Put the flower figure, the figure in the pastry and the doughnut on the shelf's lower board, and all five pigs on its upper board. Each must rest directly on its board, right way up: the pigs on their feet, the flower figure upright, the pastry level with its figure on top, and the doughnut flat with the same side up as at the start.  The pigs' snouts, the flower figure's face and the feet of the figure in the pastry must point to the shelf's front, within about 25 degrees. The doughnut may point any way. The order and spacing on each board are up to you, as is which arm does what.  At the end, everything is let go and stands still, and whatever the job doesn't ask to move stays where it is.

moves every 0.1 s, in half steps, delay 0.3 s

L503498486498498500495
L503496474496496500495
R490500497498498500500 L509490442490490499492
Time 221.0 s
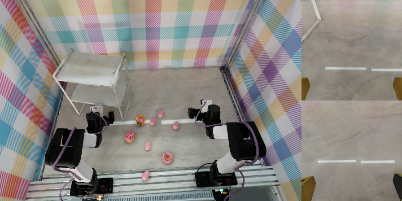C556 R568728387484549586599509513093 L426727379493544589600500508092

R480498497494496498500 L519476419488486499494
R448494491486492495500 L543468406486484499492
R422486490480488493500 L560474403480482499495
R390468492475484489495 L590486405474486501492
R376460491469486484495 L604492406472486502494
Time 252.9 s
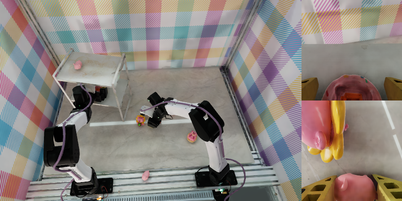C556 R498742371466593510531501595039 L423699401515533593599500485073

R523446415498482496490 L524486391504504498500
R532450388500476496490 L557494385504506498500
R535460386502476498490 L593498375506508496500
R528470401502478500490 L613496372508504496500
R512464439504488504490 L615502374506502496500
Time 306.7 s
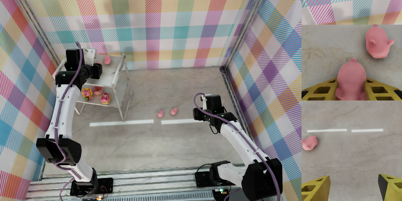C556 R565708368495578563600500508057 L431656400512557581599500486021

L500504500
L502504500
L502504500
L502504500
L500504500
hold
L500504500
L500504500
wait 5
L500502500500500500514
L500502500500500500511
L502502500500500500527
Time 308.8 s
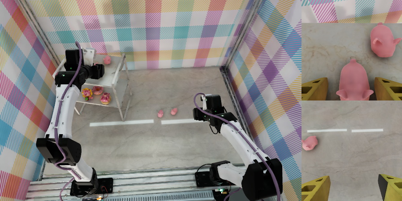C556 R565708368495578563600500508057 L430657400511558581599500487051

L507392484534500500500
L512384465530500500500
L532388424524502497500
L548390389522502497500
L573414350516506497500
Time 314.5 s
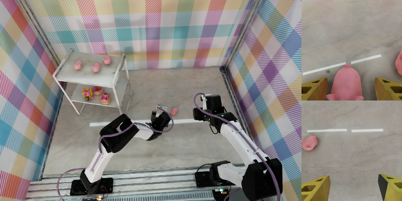C556 R565708368495578563600500508057 L513740386516550585598501480051

L500506496498502500490
L498506498498500500493
L498504498500500500470
L496504498500498502474
L496504498500498502487
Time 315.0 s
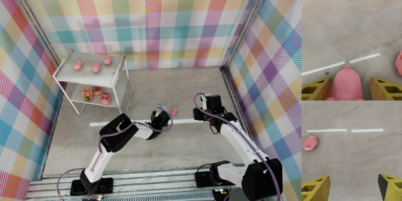C556 R565708368495578563600500508057 L514740386518551584598501478033

L496504498500498502493
L494490498500498502493
L494476498500498502493
L480438491
L469402484498500502490
L440358469
L420326461500502498490
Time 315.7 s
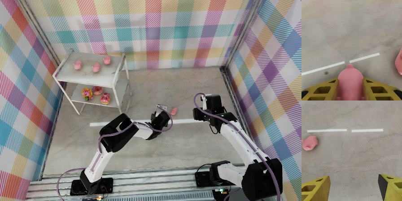C556 R565708368495578563600500508057 L514740386518552584598502478021

L401328448498504500490
L391348438496506502490
L386376423492510506490
L385392415489512509490
L383396411491514510490
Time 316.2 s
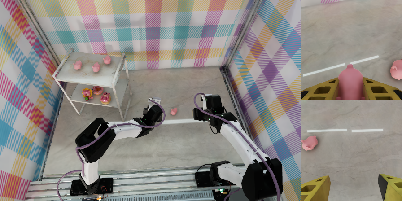C556 R565708368495578563600500508057 L498708379520549585598499478021

L383396409494514508490
L381398411494512508490
L381402415494512508490
L382402429493508510490
L385384443498506506490
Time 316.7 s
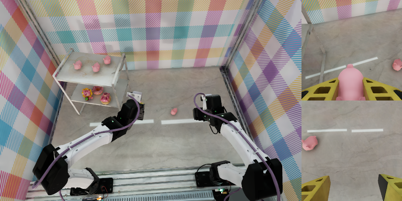C556 R565708368495578563600500508057 L474682366522547585597499475021

L386372463502500502490
L385374475504498502490
L384390499504498502490
L387402516502498502490
L393428544500502504490
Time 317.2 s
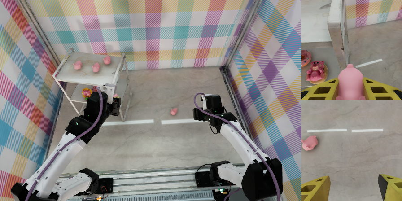C556 R565708368495578563600500508057 L448658364514544589599500484021

L402446565498508504490
L416472573498512504490
L426480576500514502490
L454494562502516502490
L471496550506514502490
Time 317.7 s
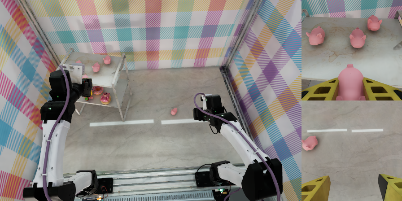C556 R565708368495578563600500508057 L419648379504546589600502495021

L494508532502514500490
L505510524500512498490
L509504515500510496490
L510498509502508496490
L508488500504506498490
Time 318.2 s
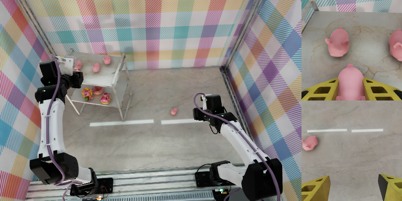C556 R565708368495578563600500508057 L412657389507553585600501491021

L508488498504506498490
L508488498
L508486498
L508486498
L508488498
L508488496
L506488498
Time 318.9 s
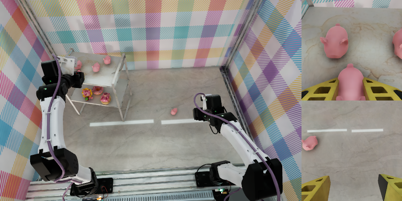C556 R565708368495578563600500508057 L412658390508553585600500490021

L506488498
L502488498
L500490498
L500492498
L498494498
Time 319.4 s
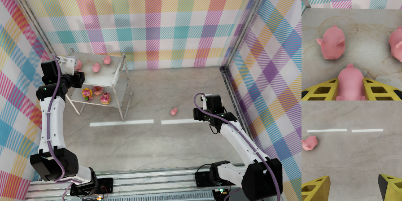C556 R565708368495578563600500508057 L413658390511552585599499488021

L498496498
L498496498
L498496498
L498496498
L498496498
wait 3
L498500498498498500514
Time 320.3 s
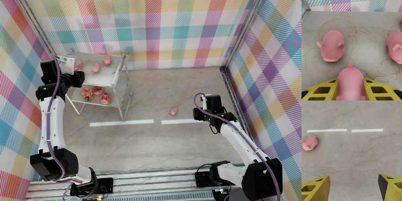C556 R565708368495578563600500508057 L413657390511551585599499488021

L498500498498498500512
L498500498498498500528
L498506498498498500519
L500494496502498502510
L500480496508498502500
L500448494520498505500
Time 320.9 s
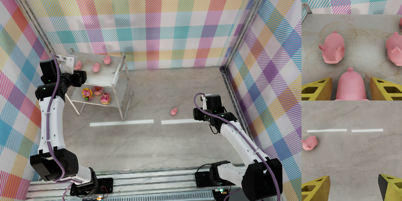C556 R565708368495578563600500508057 L413656390511551586599500488051

L500416492532498508500
L513404481532498508500
L528404470526500505500
L561434443516502503500
L593466419506504500500
L618516397496506496500
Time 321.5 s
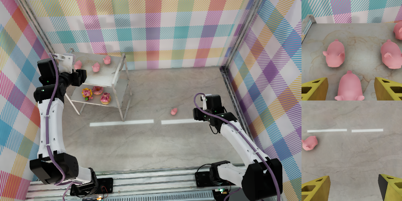C556 R565708368495578563600500508057 L415645387510542590599504487051

L620560391486506495500
L614602406478506495500
L606622424476504497500
L603636446476506501500
L600636460478506501500
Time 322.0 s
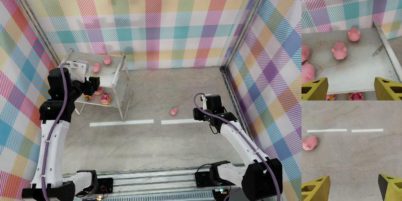C556 R565708368495578563600500508057 L439645369521540589597504475051

L603626480484506501500
L608616496490508499500
L617606515494508500500
L627608529496510500500
L632610542498510498500
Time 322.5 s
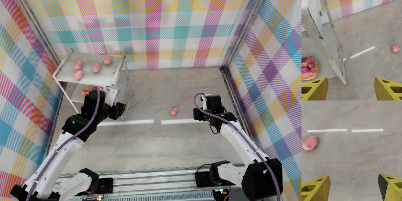C556 R565708368495578563600500508057 L466674357533557575591502458051

L634606546502510496500
L635600556506510492500
L639598560511512491500
L636598566515512487505
L638594570517512485505
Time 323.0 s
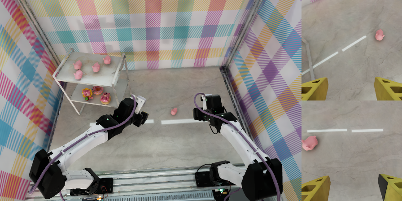C556 R565708368495578563600500508057 L490696362539564566585502448051

L638580576521514481500
L640564580523514477500
L626546571525514475500
L611538558523514477500
L584524537517512483500
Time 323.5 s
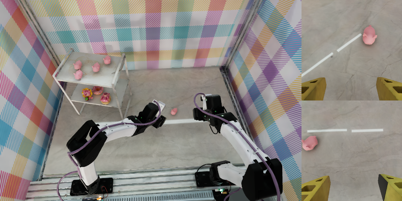C556 R565708368495578563600500508057 L513723374543563564582502442056

L565514526513512485500
L543500510511510489500
L532498502509508490500
L522502495504506494500
L520508493502506496500
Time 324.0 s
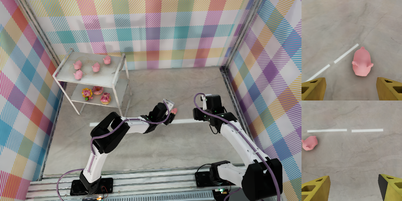C556 R565708368495578563600500508057 L525729384550554567579501439056

L520510493502506496500
L520510493502506496500
L518508493502506498500
L512506495
L508500498
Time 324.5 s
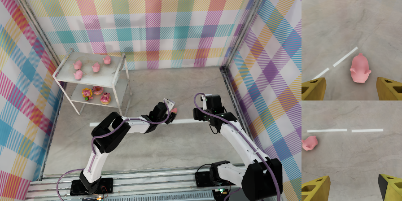C556 R565708368495578563600500508057 L527730384552553567579501438056

L502498502
L500500502
hold
L498504500
hold
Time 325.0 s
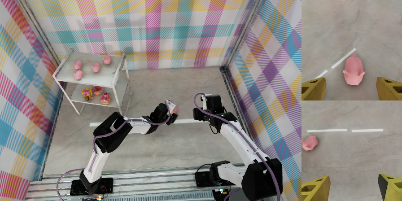C556 R565708368495578563600500508057 L528730383554552567577501437056

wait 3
L501512510498496500500
L505522520
L510538533498492500500
L512546541498490500500
L514542539500492500500
L510534539500492498500
L502522532502492496500
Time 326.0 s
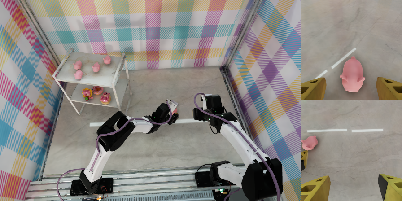C556 R565708368495578563600500508057 L532737387553553566577501437056

L498514528502492496500
L493510520502492496500
L491508516500492498500
L487508513500492498496
L485508511498492500500
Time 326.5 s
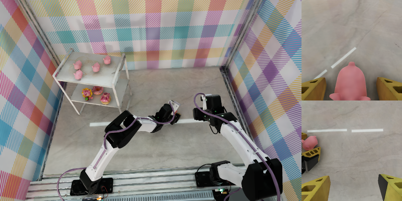C556 R565708368495578563600500508057 L535741390553552567578501437056

L485508511498492500500
L485508511498492500500
L485508511498492500500
L485508509498494500500
L488508507500494502493
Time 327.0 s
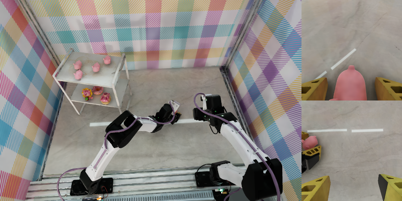C556 R565708368495578563600500508057 L535741390554552567578501437052

L490508503500496502493
L492508502500496502490
L494508498498498502493
L496508498498498502470
L496506498498500502474
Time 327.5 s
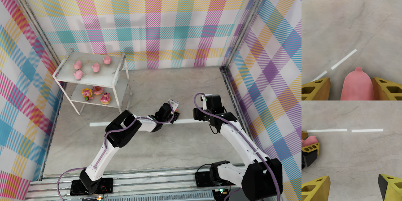C556 R565708368495578563600500508057 L534741392552551568579500439041

L496506496498500502487
L498508496498500504493
L496494496498500504493
L496480496498500502493
L484442493
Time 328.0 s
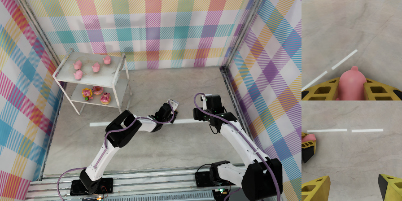C556 R565708368495578563600500508057 L534741392552551569580500440020

L475404489498498504490
L451354481498494504490
L437308478502492498504
L423286474506490494500
L412292469504488494490
L404318458502488498490
L399338452498488502504
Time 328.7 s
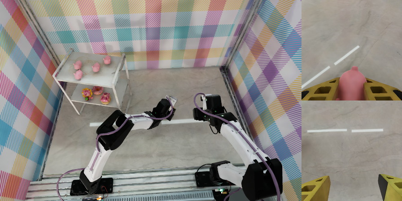C556 R565708368495578563600500508057 L525717390548552570582501443020

L395348446498488504500
L393348444498488502500
L393342442500488500490
L393332442504488498490
L391322442508488494504
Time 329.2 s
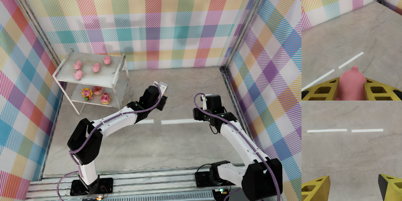C556 R565708368495578563600500508057 L509690384543551574586501450020

L387320439512490493500
L379328441512488493500
L375336441512488495490
L365354448512486497490
L357372452512484497504
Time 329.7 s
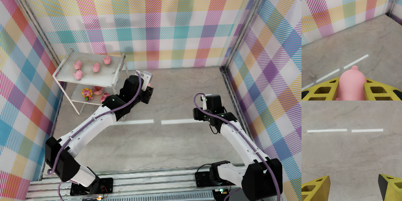C556 R565708368495578563600500508057 L489661377537547580591500458020

L351412470508482500500
L355440482506482500500
L368482502500484502490
L379508517498486500490
L417526519500494500504
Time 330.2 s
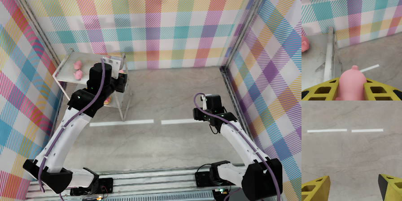C556 R565708368495578563600500508057 L455642378516543589598501482020

L451546523500500500500
L493552522496510500500
L513538523496514500490
L521518517498514498490
L520510509500514498504
